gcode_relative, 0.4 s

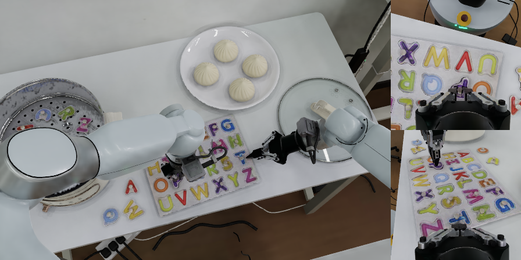R 461 -221 14, 18 69 -70, 97 -24 1, 0. L 452 -7 24, 0 9 -100, -23 97 9, 8. Camera 118 33 1071, 40 -11 -91, -26 -96 0

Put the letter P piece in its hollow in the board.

T2 G91 G1 X-0.2 Y0.2 Z-1.5 A-0.1 B0.0 C0.0 S0.0
